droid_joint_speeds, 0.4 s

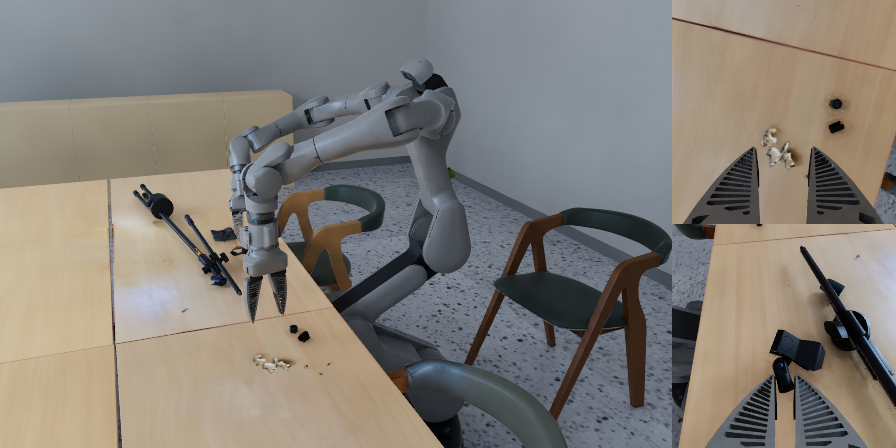R joints -3 -63 -84 -88 26 -14 63, 374 -188 59, 0 50 -87, 100 0 0, 23. L joints -43 62 134 -87 -29 35 -63, 374 432 119, 0 0 -100, -94 -35 0, 70. Base. Camera 493 1761 831, -20 -92 -34, -98 21 0

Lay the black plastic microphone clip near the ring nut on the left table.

[0.00, 0.03, 0.00, -0.46, 0.08, -0.44, -0.25, 0.89, 0.00, 0.00, 0.00, 0.00, 0.00, 0.00, 0.00, 0.41, 0.000, 0.000, 0.000]
